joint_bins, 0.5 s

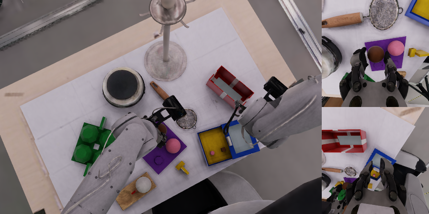R joints -2 -37 -47 -121 122 16 -63, 218 -280 105, 8 -23 -97, -94 -35 0, 20. L joints 50 -77 -19 -74 62 -23 -56, 322 -21 44, 4 -29 -96, -99 -15 1, 47. Camera 230 20 1024, 16 -8 -98, -46 -89 0

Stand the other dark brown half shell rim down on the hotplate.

128 128 128 128 128 128 128 42 102 124 98 139 98 132 99 88
